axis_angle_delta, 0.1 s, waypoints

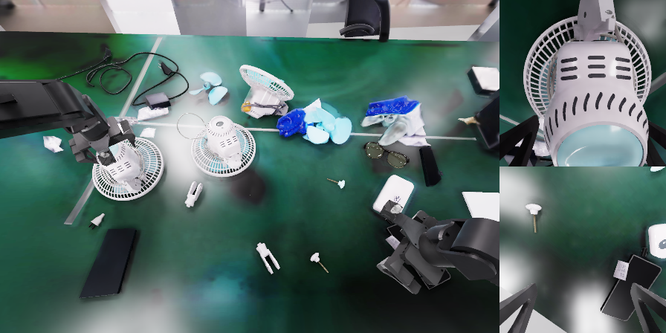R 303 -272 135, 15 15 -98, 70 -71 0, 99. L 567 418 118, 3 2 -100, -55 83 0, 99. Base. Camera 215 28 633, 51 2 -86, 1 -100 -1

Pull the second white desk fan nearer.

right position: 0.0 0.0 0.0; rotation: 0.48 0.69 -0.54 0.4; gripper: 10.0
left position: 0.3 -0.3 4.3; rotation: -0.46 0.53 -0.71 0.5; gripper: 10.0
base: 0.0 0.0 0.0
